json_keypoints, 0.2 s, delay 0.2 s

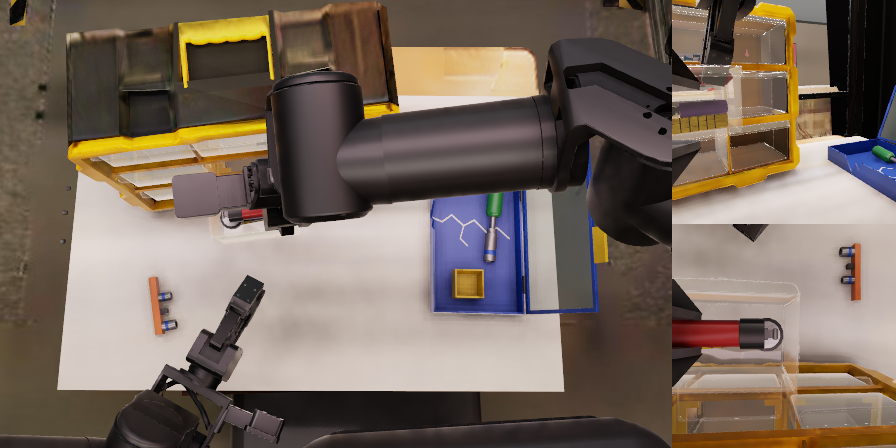R 333 129 196, 5 21 -98, 99 12 8, 20. L 223 165 159, 88 -46 -15, -13 7 -99, 38. Camera 164 49 975, 18 0 -98, -1 -100 0
{"right": {"points": [326.9, 103.7, 312.7, 313.4, 126.6, 194.0, 353.0, 131.5, 197.2]}, "left": {"points": [117.9, 220.0, 176.0, 219.3, 166.7, 129.8, 226.6, 162.4, 187.4]}}

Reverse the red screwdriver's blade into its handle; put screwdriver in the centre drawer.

{"right": {"points": [328.7, 107.3, 314.3, 325.6, 131.8, 196.4, 345.3, 134.2, 198.1]}, "left": {"points": [117.9, 220.0, 176.0, 219.3, 166.7, 129.7, 226.6, 162.5, 187.4]}}
